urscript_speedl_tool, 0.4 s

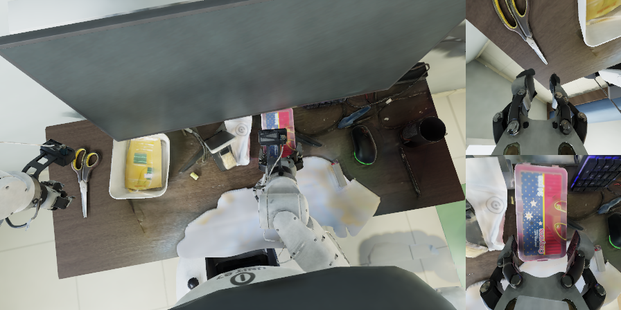R 135 832 180, 10 68 72, 98 -18 3, 101. L -427 759 41, 0 100 0, 92 0 -40, 27. Camera 902, 0 98 19, 100 0 0

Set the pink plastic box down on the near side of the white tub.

speedl(in_tool([-0.003, 0.005, 0.002, 0.01, 0.00, -0.02]), a=5) # right
rq_move(75) # right
speedl(in_tool([0.000, 0.000, 0.000, 0.00, 0.00, 0.00]), a=5) # left
rq_move(195) # left
